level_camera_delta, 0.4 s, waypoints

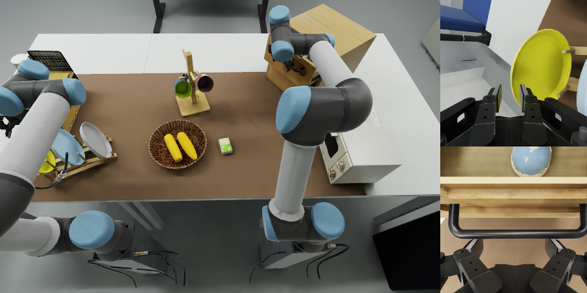R 302 768 930, 27 94 19, 59 0 -81, 83. L -726 724 490, -59 74 -31, 66 67 34, 26. Camera 1022, 1 85 52, 100 -1 0

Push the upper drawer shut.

R521502516500500500501 L500500500500500500501
